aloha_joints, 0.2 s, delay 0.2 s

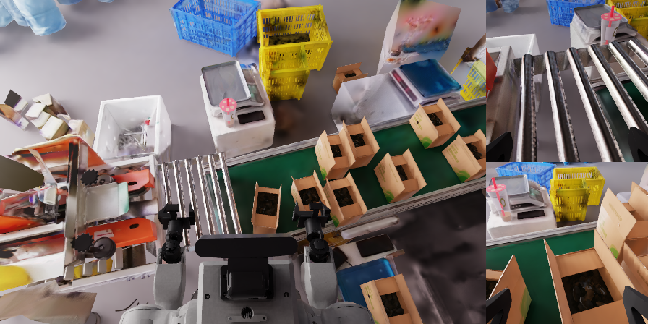R joints 31 -4 -4 127 -5 -25 0, 451 -248 257, 94 0 -33, 0 -100 0, 89. L joints -30 4 4 -125 4 26 0, 451 263 244, 93 3 -35, 3 -100 -3, 89. Camera 23 3 1418, 47 0 -88, -1 -100 -1
[-0.521, 0.075, 0.061, -2.184, 0.068, 0.453, -0.004, 0.99, 0.535, -0.064, -0.062, 2.210, -0.091, -0.442, 0.001, 0.99]

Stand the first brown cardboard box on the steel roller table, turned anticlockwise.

[-0.520, 0.077, 0.065, -2.187, 0.071, 0.458, -0.002, 0.99, 0.540, -0.129, 0.119, 2.207, -0.148, -0.409, -0.252, 0.99]
